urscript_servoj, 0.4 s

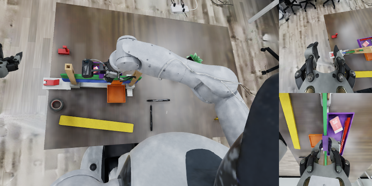R joints 1 -98 -9 -60 -7 -19 66, 404 164 149, 0 26 -97, 100 0 0, 18. L joints -33 20 35 -108 12 -10 -24, 434 490 270, 82 -16 -56, -19 -98 0, 47. Camera 141 208 875, 24 -26 -94, -6 -96 26
servoj([0.0114, -1.7170, -0.1604, -1.0422, -0.1259, -0.3302, 1.1470]) # right
rq_move(217) # right
servoj([-0.5674, 0.3537, 0.6092, -1.8873, 0.2089, -0.1768, -0.4129]) # left
rq_move(156) # left

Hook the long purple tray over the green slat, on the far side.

servoj([0.0095, -1.7213, -0.1616, -1.0385, -0.1276, -0.3274, 1.1469]) # right
rq_move(188) # right
